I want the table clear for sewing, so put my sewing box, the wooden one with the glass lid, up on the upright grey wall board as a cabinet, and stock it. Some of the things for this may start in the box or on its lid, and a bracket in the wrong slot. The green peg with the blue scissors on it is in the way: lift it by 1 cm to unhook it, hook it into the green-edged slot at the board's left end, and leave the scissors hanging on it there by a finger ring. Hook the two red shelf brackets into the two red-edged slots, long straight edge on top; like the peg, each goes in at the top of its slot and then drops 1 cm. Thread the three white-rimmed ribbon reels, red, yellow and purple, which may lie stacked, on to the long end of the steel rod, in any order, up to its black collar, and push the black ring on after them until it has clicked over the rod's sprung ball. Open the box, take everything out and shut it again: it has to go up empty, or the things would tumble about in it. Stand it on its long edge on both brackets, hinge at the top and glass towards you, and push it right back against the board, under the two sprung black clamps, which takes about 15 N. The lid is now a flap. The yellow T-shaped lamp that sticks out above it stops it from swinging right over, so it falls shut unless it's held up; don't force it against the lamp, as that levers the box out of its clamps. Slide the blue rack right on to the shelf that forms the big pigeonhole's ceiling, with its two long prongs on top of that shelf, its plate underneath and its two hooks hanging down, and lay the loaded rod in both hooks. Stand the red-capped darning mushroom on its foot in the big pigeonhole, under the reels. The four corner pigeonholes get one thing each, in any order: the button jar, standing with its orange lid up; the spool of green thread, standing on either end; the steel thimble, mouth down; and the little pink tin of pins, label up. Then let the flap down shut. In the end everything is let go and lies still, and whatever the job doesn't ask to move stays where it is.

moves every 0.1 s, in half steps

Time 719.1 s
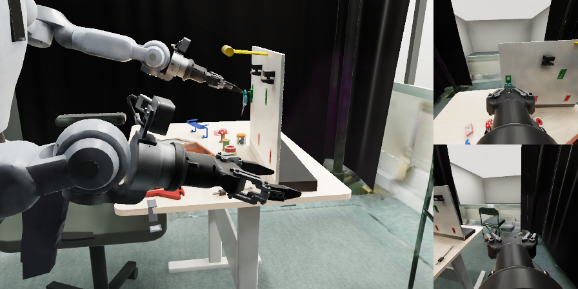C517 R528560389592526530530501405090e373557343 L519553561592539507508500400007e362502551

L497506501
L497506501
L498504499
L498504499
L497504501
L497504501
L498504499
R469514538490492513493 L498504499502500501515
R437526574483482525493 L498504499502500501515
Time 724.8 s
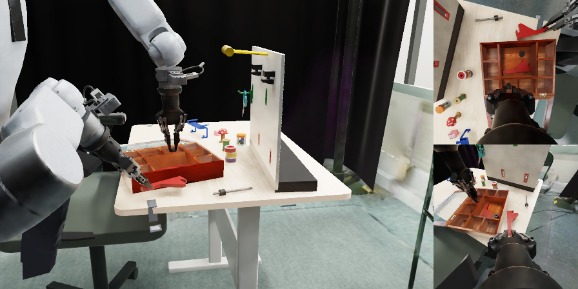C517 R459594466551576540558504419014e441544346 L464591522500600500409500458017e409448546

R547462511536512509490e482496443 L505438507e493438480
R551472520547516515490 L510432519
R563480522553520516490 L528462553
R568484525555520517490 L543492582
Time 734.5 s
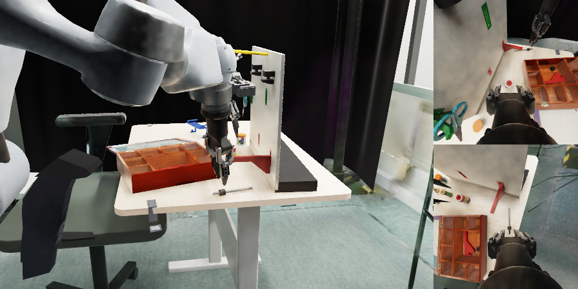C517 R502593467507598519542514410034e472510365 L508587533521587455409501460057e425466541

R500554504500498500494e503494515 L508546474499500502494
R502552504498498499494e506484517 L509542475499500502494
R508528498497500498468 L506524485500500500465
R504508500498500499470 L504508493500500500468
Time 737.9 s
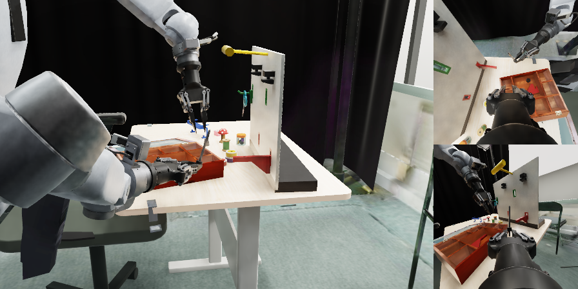C517 R487583474558514581580511441016e454528335 L487573506517591462403508477025e406447547

R476518498518494476490 L516528521527550490505
R482512499518494476490e449554508 L514528520527550493508
R482512499519494474490e439560509 L516528521527550493506
R487510495521498475490 L516528521527550490508
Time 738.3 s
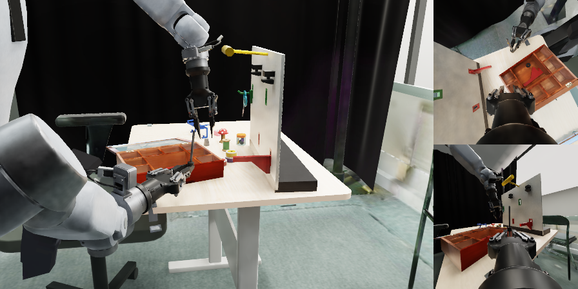C517 R482584474553490584584504447016e444538337 L491578510512596476403516517034e417444540

R487510499519496474490 L513530521527550490505
R494510499511498485490 L512528519527550493508
R513518485502508501490 L512528519527550493506
R507500495 L514528520527550493509
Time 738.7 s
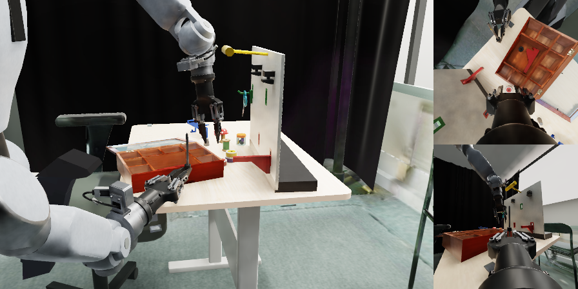C517 R481585474551480584585500448016e432547338 L495583515513599491417516554043e425442534

Re473512494 L510530519527550493506
Re466516495 L510530515526550492508
L509530517526550492506
L508532518527550493508
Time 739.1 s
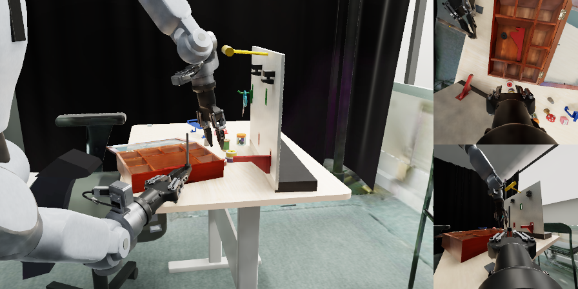C517 R481585474552480583585500447016e429549337 L499589520520598505444507583052e431442529

L508532518527550493506
Re476512498 L500520507515528497500
Re476512498 L493510500503506502500
hold
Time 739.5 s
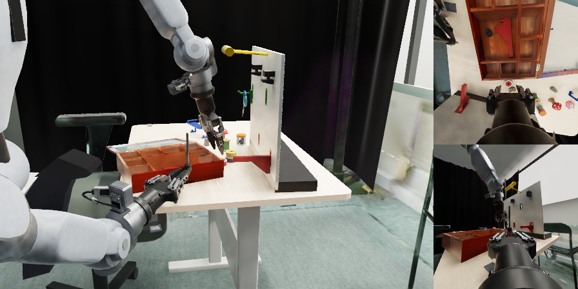C517 R481585473552480583585500447016e427550337 L500592521524597510459500591057e435442526

hold
hold
hold
hold
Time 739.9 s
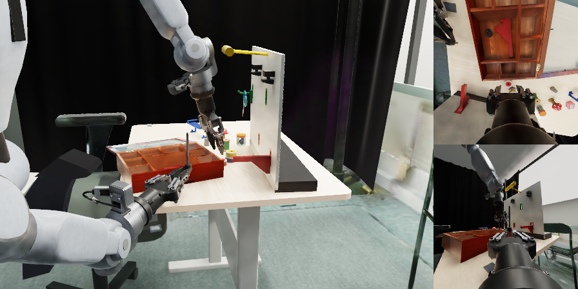C517 R481585473552480583585500447016e426550337 L500592521524597510459500591057e435442526

hold
hold
hold
L502512501
L505526503
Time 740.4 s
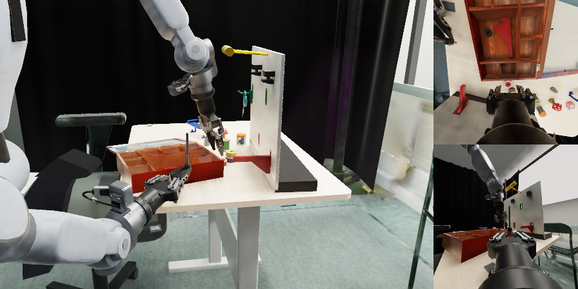C517 R481585474551480583585500447016e426550337 L500593522523597511459500591057e436444526

L508534502
L510532503
L510532503500502500494
L510532503500502500494
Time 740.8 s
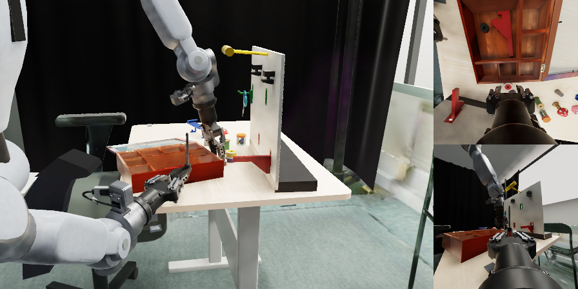C517 R481585474551480583585500448016e426550337 L501600522523597510459500591054e439449525

L506520501501500498465
L503506499501500498468
L502498497500500500478
L502498497500500500487
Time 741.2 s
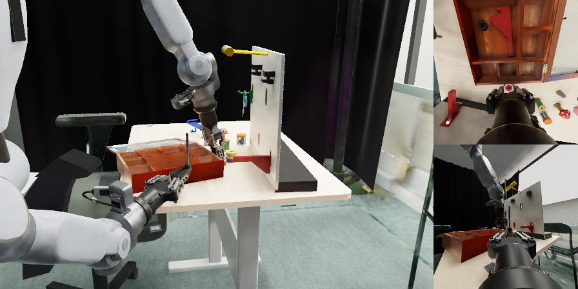C517 R481585474551480583585500448016e426550337 L501602523523597511459499591035e440450524

L502498497500500500487
L501498498498500499487
hold
hold
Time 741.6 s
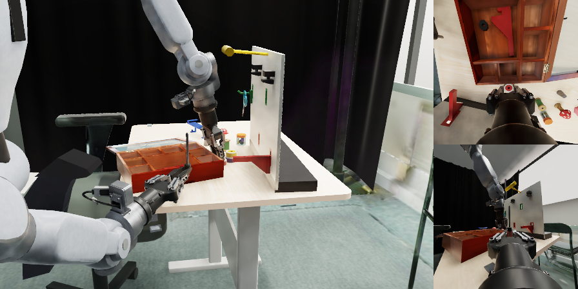C517 R481585474551480583585500448016e426550337 L501602522523597511459500591035e439449525

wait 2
L500474500
L500446500
L502430501
L498432499
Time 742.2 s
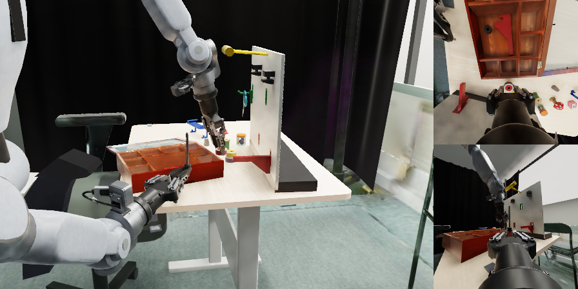C517 R481585474551480583585500448016e426550337 L502591522524597510459500591035e435443525

L489438482
L484440468
L471446437
L465448420
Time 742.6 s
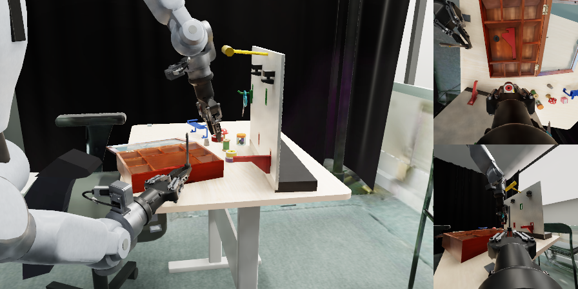C517 R481585474551480583585500448016e426550337 L498580514524597511458500591035e431433524

L461450404502500501490
L461450406
L462450405
L460450408
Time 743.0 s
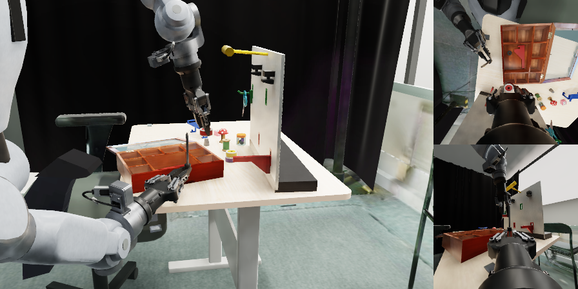C517 R481585474551480583585500448016e426550337 L490570496523597512457499590035e428424519

L460450408500500500490
L460450408
L462450409
L462450409
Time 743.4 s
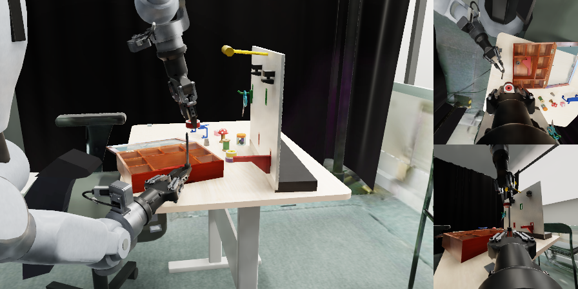C517 R481585474551480583585500448016e426550337 L482560478523597512456499590035e427418513

L476480438
L488510465
L493518489
L494508494
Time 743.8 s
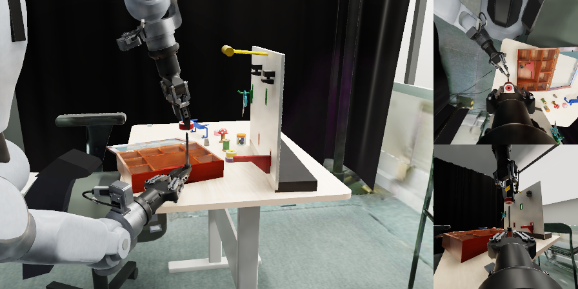C517 R481585474551480583585500448016e426550337 L480559471523597512457499590035e429417509

hold
hold
L500506500
L502512501
L501516503
